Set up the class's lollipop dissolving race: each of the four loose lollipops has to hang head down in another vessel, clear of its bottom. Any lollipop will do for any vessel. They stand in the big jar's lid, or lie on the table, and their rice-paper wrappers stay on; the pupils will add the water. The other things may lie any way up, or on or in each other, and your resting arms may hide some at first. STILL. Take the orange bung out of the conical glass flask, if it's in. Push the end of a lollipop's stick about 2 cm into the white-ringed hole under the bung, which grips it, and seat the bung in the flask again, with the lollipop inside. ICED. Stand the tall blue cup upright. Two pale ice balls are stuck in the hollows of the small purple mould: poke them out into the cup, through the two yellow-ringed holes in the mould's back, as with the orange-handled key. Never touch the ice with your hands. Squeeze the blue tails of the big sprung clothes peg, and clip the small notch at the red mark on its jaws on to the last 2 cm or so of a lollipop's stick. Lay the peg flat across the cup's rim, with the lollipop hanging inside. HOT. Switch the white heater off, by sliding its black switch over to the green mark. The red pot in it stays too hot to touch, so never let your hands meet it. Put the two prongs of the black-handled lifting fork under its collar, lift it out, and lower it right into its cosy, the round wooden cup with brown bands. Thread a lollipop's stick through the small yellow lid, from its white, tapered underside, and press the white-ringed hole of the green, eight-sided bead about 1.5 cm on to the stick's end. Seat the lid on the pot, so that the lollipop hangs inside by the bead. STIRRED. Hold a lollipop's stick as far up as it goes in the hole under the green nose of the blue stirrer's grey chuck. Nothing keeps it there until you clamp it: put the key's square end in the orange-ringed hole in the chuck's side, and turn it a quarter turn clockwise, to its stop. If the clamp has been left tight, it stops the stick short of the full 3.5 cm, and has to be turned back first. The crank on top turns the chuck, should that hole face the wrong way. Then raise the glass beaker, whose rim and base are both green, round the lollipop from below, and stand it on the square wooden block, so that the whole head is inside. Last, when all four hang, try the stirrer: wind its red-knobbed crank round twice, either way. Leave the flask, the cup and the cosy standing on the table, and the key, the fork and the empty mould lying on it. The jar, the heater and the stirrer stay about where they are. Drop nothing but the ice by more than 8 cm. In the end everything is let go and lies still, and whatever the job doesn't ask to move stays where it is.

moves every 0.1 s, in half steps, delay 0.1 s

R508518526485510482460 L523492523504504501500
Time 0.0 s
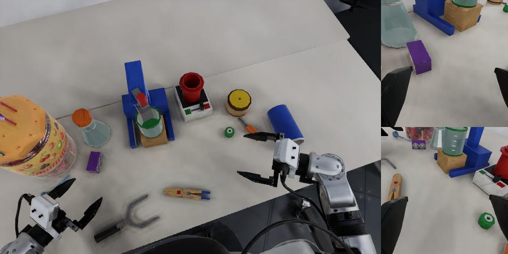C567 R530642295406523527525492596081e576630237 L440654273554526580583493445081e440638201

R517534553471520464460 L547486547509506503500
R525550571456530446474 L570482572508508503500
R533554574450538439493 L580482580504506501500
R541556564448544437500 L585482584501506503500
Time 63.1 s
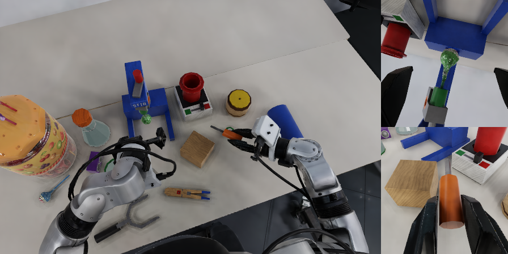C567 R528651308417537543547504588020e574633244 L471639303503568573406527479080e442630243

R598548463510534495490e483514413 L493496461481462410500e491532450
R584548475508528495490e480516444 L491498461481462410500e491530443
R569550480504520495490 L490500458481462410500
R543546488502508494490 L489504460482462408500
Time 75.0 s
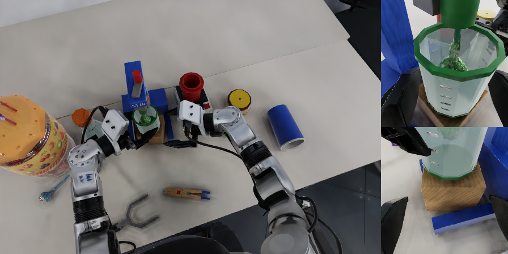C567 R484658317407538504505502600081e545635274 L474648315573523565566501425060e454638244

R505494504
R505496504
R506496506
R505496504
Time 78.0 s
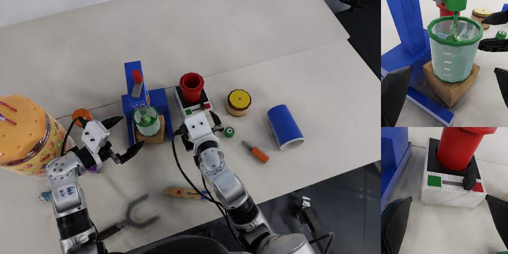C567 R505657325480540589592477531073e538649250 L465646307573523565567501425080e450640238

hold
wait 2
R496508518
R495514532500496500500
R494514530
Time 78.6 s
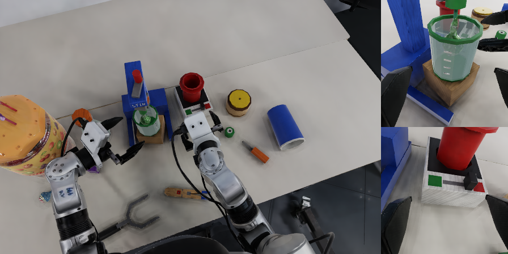C567 R505658326480540589592477531073e537649251 L465646307573523565567501425080e450640238

R497514526
R495510526
R495508526
R497508520
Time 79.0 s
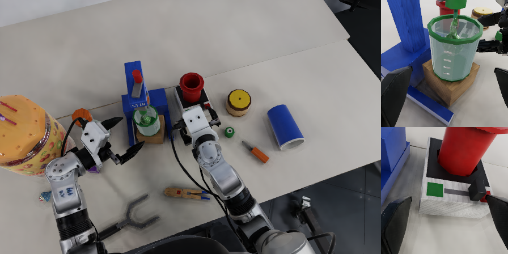C567 R504660330479540589592477532073e537648254 L465646307573523565567501425080e450640238

R496504511504500495500
R492502505507498488500
R489502500507498481484
R488500498507498481484
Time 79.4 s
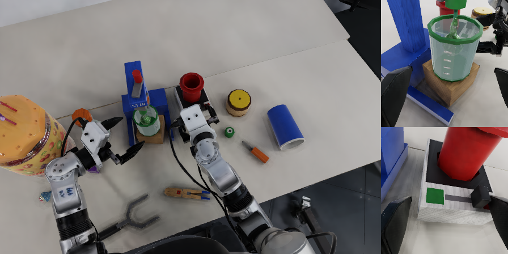C567 R503661332480539590591473532070e536648255 L465646307573523565567501425080e450640238

R488500498509498480482
R488500498509496480491
R490498498507496486484
R494500500503498492488
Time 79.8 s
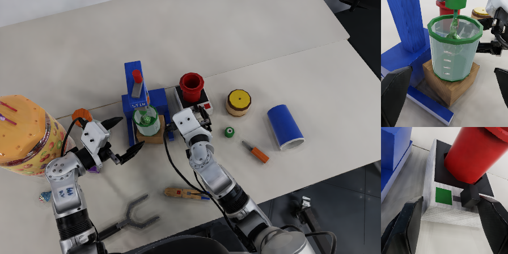C567 R501661331483536592587461531048e535647255 L465646307573523565567501425080e450640238

R499500502501500498493
hold
hold
hold
R499502502501500498490
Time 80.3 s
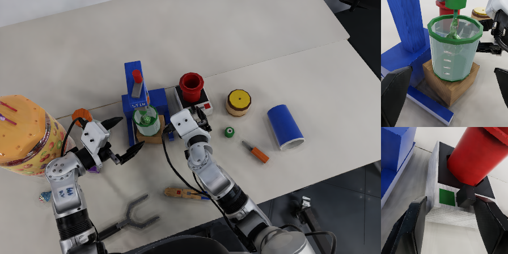C567 R500661331483535592586460531043e535647255 L465646307573523565567501425080e450640238

hold
hold
hold
hold
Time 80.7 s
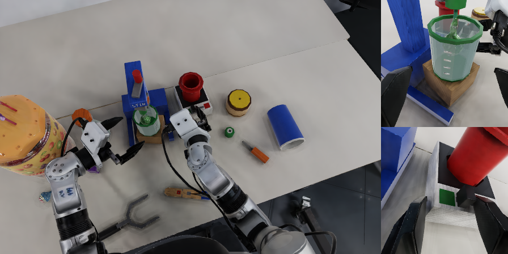C567 R500660331483535592586459531042e535647256 L465646307573523565567501425080e450640238

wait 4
R502500501498500499514
R500500500498500499511
R500498500500500500507
R500496500
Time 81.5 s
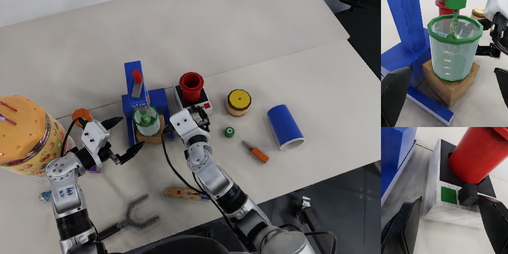C567 R500661331483536592585459532053e535647255 L465646307573523565567501425080e450640238

R500496500
R500496500
R504482478501500503500
R508468454
R535460455495506515524
R557460472489510526524
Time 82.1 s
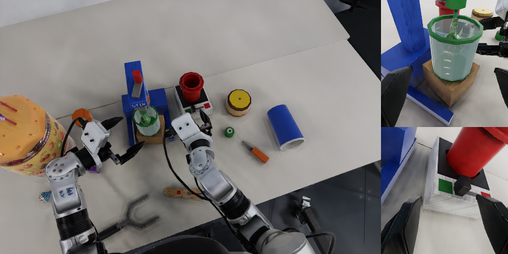C567 R503658326484537592586460531063e537648252 L465646307573523565567501425080e450640238

R554472486489510526514
R558484500487510523500
R568490512487510523500
R582492519485512524500
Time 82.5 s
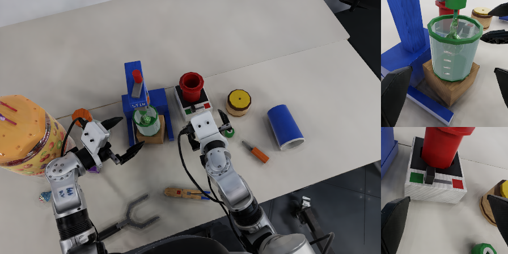C567 R514654325485541590593476527076e539649250 L465646307573523565567501425080e450640238

R561496514489510517500
R555498512490510516500
R552496510492508516500
R555494512492508516500
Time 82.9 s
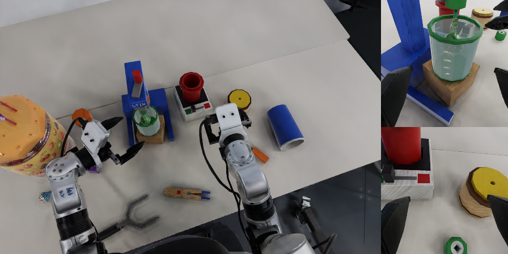C567 R523653327486545588597486522076e542648252 L465646307573523565567501425080e450640238

R547496511493506514500
R533496508494504511500
R528498506495502509500
R524502504495502509500
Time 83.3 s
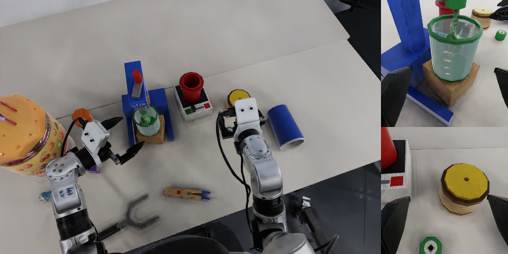C567 R531653329487547587598494518076e544648253 L465646307573523565567501425080e450640238

R521500506495502507500
R518500504495502507500
R516500504496502505500
R516500504496502505500
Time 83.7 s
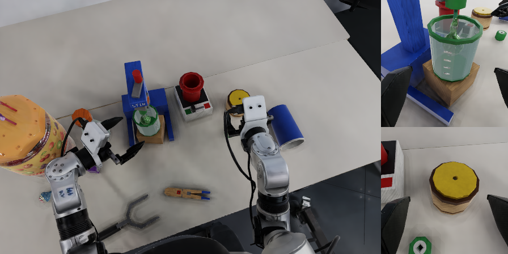C567 R535653330487548586599498516076e545647254 L465646307573523565567501425080e450640238

R516500504498500506500
R511500504
R506500502
hold
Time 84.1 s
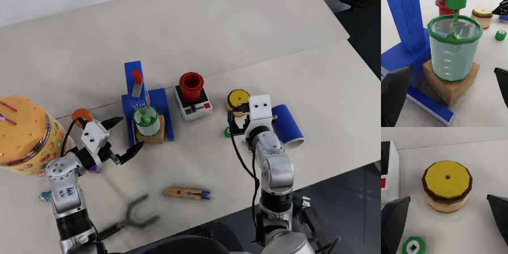C567 R537653330486549586599500515076e546647255 L465646307573523565567501425080e450640238

hold
hold
R498508518
R494520534
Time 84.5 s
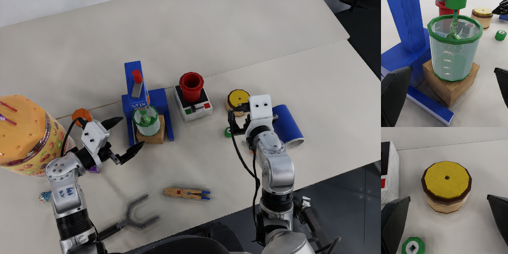C567 R537653330486549586599501515076e546647255 L465646307573523565567501425080e450640238

R491526548
R490526550
R495522543
R496518535
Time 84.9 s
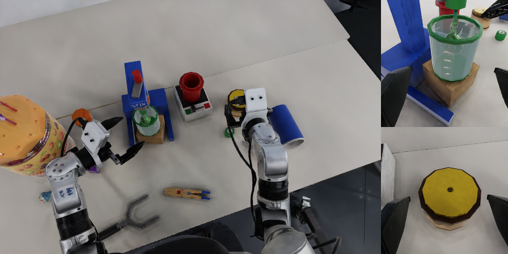C567 R536658338485550586599502516076e545645259 L465646307573523565567501425080e450640238

R497508520
R498500510
R501496504
R499494504
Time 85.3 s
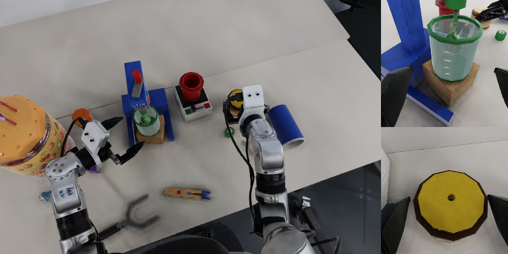C567 R535660340485550585599502516076e545645260 L465646307573523565567501425080e450640238

R499494504503500499467
R499494504503500499467
R499494504501500498476
R499496504501500498476
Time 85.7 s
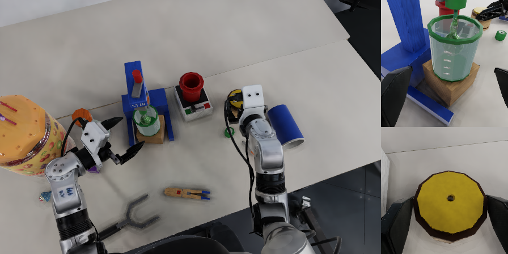C567 R535659341485550586599501516068e545645260 L465646307573523565567501425080e450640238

R499498502500500500476
R503472499
R501442498
R477446464504478499490
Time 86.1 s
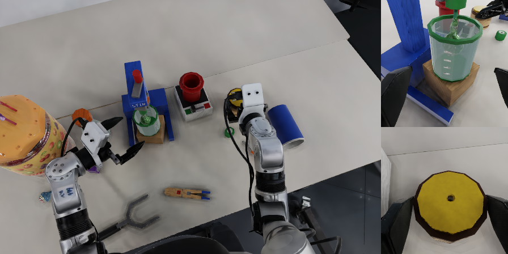C567 R535657341486550586599501516068e546645260 L465646307573523565567501425080e450640238

R451472429504454499490
R429508398504442499490
R415520393503442503490
R412528390502446505490
